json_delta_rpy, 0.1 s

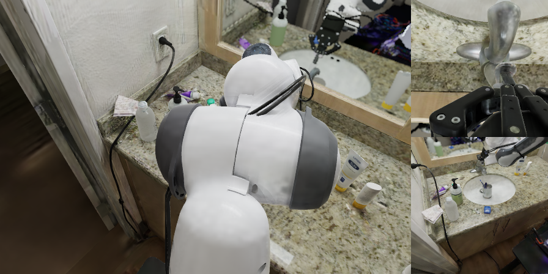R 756 165 131, 56 -9 -82, 15 99 0, 0. Camera 3 -1 813, 55 33 -76, 51 -86 -1

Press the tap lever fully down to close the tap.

{"arm": {"grip": 0.00}}
